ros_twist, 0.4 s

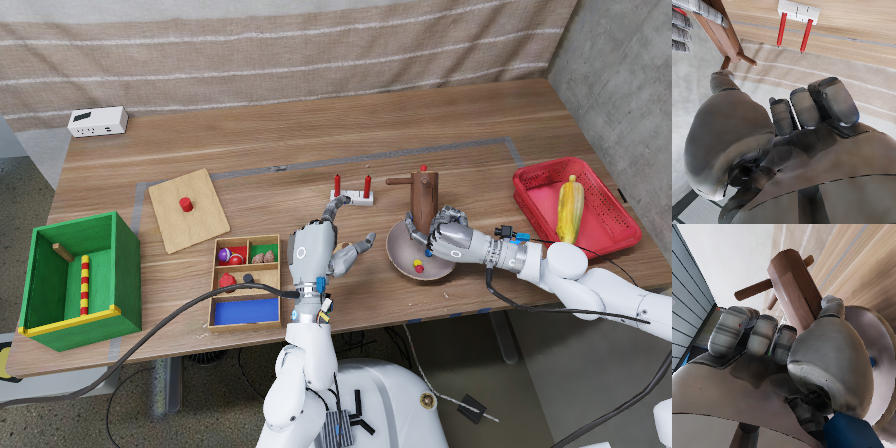R 536 -204 103, 99 10 -11, 6 -96 -28, 57, tips -55 -130 235, -54 -200 236, -20 -142 134, 1 -143 131, 21 -149 124. L 481 -29 197, 57 -66 -49, 82 44 37, 70, tips -74 126 220, -74 209 220, -32 149 122, -11 150 120, 9 156 113. Camera 68 86 850, 53 -10 -84, -18 -98 0

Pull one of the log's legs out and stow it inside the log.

right_twist: {linear: {x: 0.000, y: 0.000, z: 0.000}, angular: {x: 0.00, y: 0.00, z: 0.00}}
right_gripper: {position: 0.014}
right_thumb: {thumb_x: 0.000, thumb_y: 0.000, thumb_z: 0.000}
right_index: {index_x: 0.000, index_y: 0.000, index_z: 0.000}
right_middle: {middle_x: 0.000, middle_y: 0.000, middle_z: 0.000}
right_ring: {ring_x: 0.000, ring_y: 0.000, ring_z: 0.000}
right_little: {little_x: 0.000, little_y: 0.000, little_z: 0.000}
left_twist: {linear: {x: -0.035, y: 0.091, z: -0.004}, angular: {x: -0.13, y: -0.03, z: 0.38}}
left_gripper: {position: 0.072}
left_thumb: {thumb_x: 0.000, thumb_y: 0.000, thumb_z: 0.000}
left_index: {index_x: 0.000, index_y: 0.000, index_z: 0.000}
left_middle: {middle_x: 0.000, middle_y: 0.000, middle_z: 0.000}
left_ring: {ring_x: 0.000, ring_y: 0.000, ring_z: 0.000}
left_little: {little_x: 0.000, little_y: 0.000, little_z: 0.000}
